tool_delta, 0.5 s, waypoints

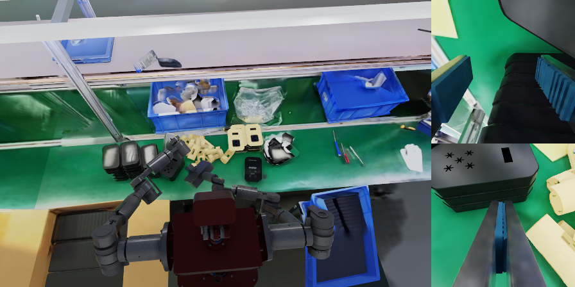R -167 1296 533, -58 68 45, 62 1 78, 0. L -310 1306 647, -36 90 23, -6 22 -97, 56. Camera 1376, -1 88 47, 100 1 0

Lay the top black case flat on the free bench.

R501497499500500499500 L499538494492499500500
